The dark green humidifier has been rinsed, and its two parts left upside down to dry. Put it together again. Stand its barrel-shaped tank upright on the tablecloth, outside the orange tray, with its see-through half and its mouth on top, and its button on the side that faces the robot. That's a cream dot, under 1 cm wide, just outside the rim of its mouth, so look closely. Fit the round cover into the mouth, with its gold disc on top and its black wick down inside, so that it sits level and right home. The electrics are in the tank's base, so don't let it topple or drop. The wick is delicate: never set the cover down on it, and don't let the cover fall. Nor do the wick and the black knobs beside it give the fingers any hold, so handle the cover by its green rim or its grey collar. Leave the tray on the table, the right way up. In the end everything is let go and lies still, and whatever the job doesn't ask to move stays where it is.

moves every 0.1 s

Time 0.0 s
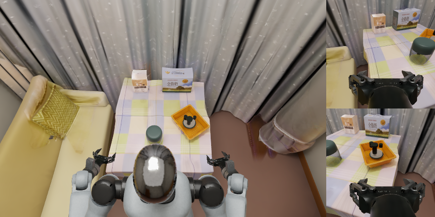C558 R577814363483560578597495525102e569773218 L407816367520557580597501475102e402765218

R494501502500496500500 L504501503500503500500
R488501505501492500500 L507501505499506500500
R476503511502483501500 L514503511499513500500e458492517
R466505515502475502500e559494527 L519504516499518500500e443490528
R458507520502470502500e572495545 L523508519497523501500
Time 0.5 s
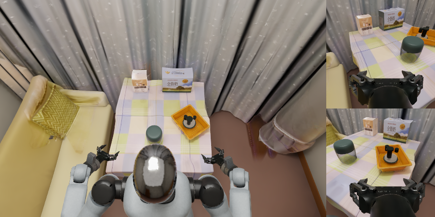C558 R565814369459557571585495552102e585773227 L415817372537558572589501454102e386763228

R451510522501467501500 L527509523497526501500
R448510525501467501500 L528509526498526501500
R447509527501469501500 L529511526498525500500
R447510529500472500500 L529513527499525500500e449478579
R447511530500474499500 L528515528499525500500e456470587
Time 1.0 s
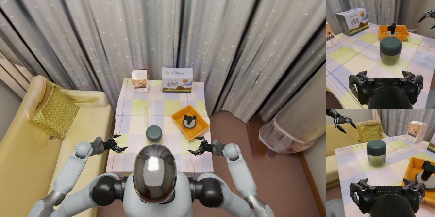C558 R536819382426555539544496590102e612776264 L434820384567559545556500417102e358758264

R448511531500476499500 L526517525498522501500
R470506520500487499500 L511512517499512501500
R469504522500488500500 L512511516499512500500
R478505513500491499500 L512509512499510500500
R467505521500490499500 L517509521500512500500
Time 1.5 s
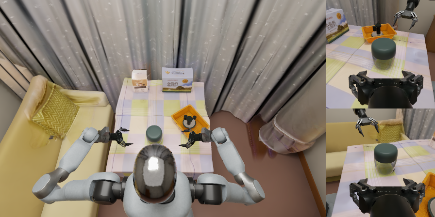C558 R519823392420557518519496598102e609784295 L443826392576560525531500405102e355759292

R456510526499485498500 L527515524499518499500
R450507529500485499500 L528513529500517498500
R459508528500488499500 L521512527500513499500
R472506520500492499500e482495541 L513510518499508499500
R482504513500496499500e493490528 L508507512499505499500
